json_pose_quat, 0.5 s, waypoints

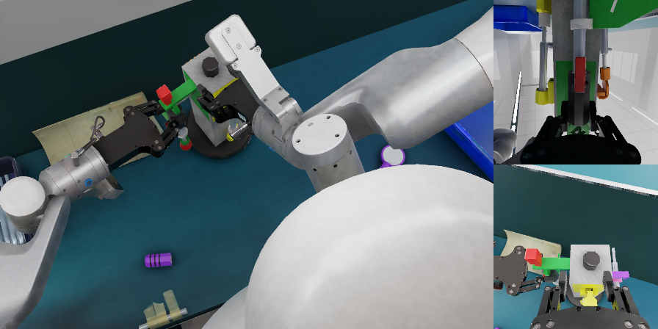R 399 -1 304, 76 23 -60, 29 -96 0, 45. L 419 78 205, 30 -92 -24, 95 31 -1, 24. Camera 86 84 1034, 25 -10 -96, -37 -93 0
{"right": {"position": [0.399, -0.001, 0.304], "rotation": [0.064, -0.885, -0.132, -0.441], "gripper": 0.045}, "left": {"position": [0.419, 0.078, 0.205], "rotation": [0.498, 0.460, 0.639, -0.364], "gripper": 0.024}}

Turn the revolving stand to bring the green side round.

{"right": {"position": [0.399, 0.000, 0.305], "rotation": [0.066, -0.886, -0.131, -0.440], "gripper": 0.046}, "left": {"position": [0.420, 0.069, 0.207], "rotation": [0.499, 0.461, 0.637, -0.365], "gripper": 0.000}}
